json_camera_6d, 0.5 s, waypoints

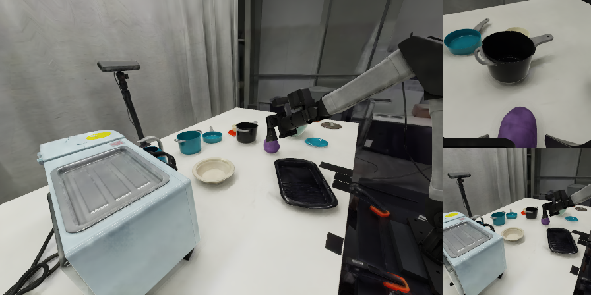R 236 -39 741, -37 14 92, 89 -25 39, 74. Camera 388, -5 -89 -46
{"arm": {"position": [0.236, -0.039, 0.741], "rotation": [-0.283, -0.959, 0.033, 0.887, -0.248, 0.390], "gripper": 0.074}}

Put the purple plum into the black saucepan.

{"arm": {"position": [0.227, -0.026, 0.771], "rotation": [-0.275, -0.961, 0.013, 0.887, -0.249, 0.390], "gripper": 0.074}}
